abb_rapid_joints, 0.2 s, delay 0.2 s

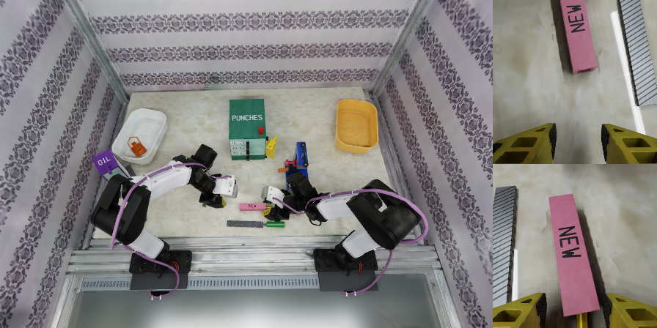R joints 39 87 19 21 -32 -28, 184 -51 20, 13 77 -63, 98 -18 -1, 39. L joints -30 91 49 -40 31 68, 206 96 51, -12 -50 -86, -98 18 3, 33. Camera -162 3 957, 49 1 -87, -1 -100 -2
T_ROB_R: MoveAbsJ [38.5,87.4,19.0,21.1,-32.1,-28.1], vmax, fine, tool0;
T_ROB_R: g_MoveTo 39.4;
T_ROB_L: MoveAbsJ [-30.0,90.9,49.4,-39.5,30.5,68.3], vmax, fine, tool0;
T_ROB_L: g_MoveTo 32.7;

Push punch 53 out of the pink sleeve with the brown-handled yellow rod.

T_ROB_R: MoveAbsJ [38.7,88.6,18.9,22.9,-31.7,-28.0], vmax, fine, tool0;
T_ROB_R: g_MoveTo 40.1;
T_ROB_L: MoveAbsJ [-29.9,91.0,49.2,-37.9,30.9,68.3], vmax, fine, tool0;
T_ROB_L: g_MoveTo 31.5;
